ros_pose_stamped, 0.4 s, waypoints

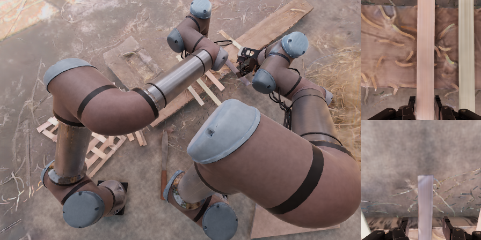R 628 -350 97, 26 22 -94, -64 77 0, 53. L 702 -127 54, -1 0 -100, -66 75 0, 32. Camera 178 -109 837, 24 5 -97, 7 -100 -4
right_pose: {position: {x: 0.6280, y: -0.3501, z: 0.0968}, orientation: {x: -0.333, y: 0.927, z: 0.060, w: 0.162}}
right_gripper: {position: 0.0530}
left_pose: {position: {x: 0.7024, y: -0.1272, z: 0.0544}, orientation: {x: 0.354, y: -0.935, z: 0.000, w: 0.004}}
left_gripper: {position: 0.0317}

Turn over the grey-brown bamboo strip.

right_pose: {position: {x: 0.6399, y: -0.3388, z: 0.0544}, orientation: {x: -0.333, y: 0.927, z: 0.062, w: 0.161}}
right_gripper: {position: 0.0526}
left_pose: {position: {x: 0.6962, y: -0.1215, z: 0.1104}, orientation: {x: 0.350, y: -0.937, z: 0.001, w: -0.001}}
left_gripper: {position: 0.0455}
